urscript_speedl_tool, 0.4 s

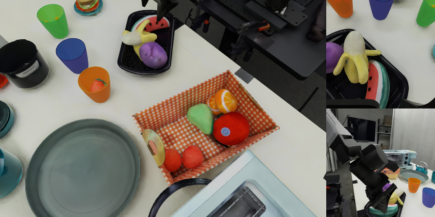R -27 489 587, -55 75 -37, -62 -7 78, 70. Camera 556, 1 89 46, 100 -1 0

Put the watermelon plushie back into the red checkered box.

speedl(in_tool([-0.012, -0.003, 0.043, -0.02, -0.01, 0.00]), a=5)
rq_move(13)
